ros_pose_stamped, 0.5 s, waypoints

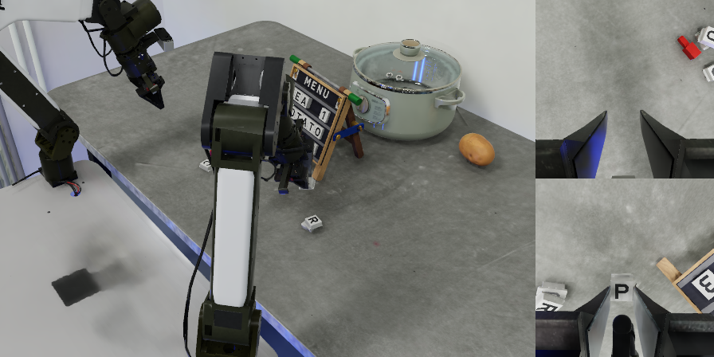R 344 -69 53, 42 -7 -91, 76 58 30, 21. L 237 297 99, 33 -7 -94, -23 -97 0, 31. Camera -263 -715 736, 49 62 -61, 78 -62 0
right_pose: {position: {x: 0.3440, y: -0.0691, z: 0.0535}, orientation: {x: 0.453, y: 0.865, z: 0.069, w: 0.205}}
right_gripper: {position: 0.0213}
left_pose: {position: {x: 0.2371, y: 0.2968, z: 0.0988}, orientation: {x: 0.979, y: -0.115, z: 0.169, w: 0.018}}
left_gripper: {position: 0.0314}

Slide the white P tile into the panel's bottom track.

right_pose: {position: {x: 0.3646, y: 0.0084, z: 0.0695}, orientation: {x: 0.728, y: 0.584, z: 0.257, w: 0.253}}
right_gripper: {position: 0.0080}
left_pose: {position: {x: 0.2365, y: 0.2964, z: 0.0990}, orientation: {x: 0.979, y: -0.112, z: 0.169, w: 0.019}}
left_gripper: {position: 0.0312}
